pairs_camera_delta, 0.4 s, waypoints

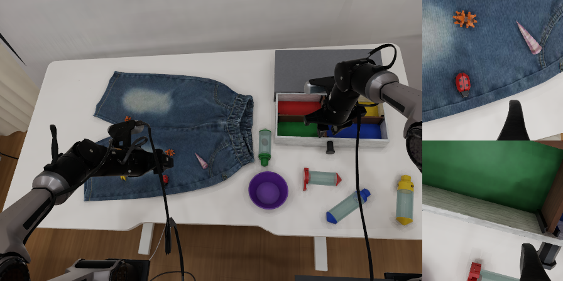R 302 -26 821, 7 49 87, 99 -16 1, 30. L -125 56 759, 49 10 87, 87 -15 -48, 53. Camera 856, -14 -41 -90

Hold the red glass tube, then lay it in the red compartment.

R: position x=-11 y=+29 z=-17 rotation rx=-0.8 ry=-10.4 rz=-23.6 grip=+9 | L: position x=+0 y=+0 z=+0 grip=+1
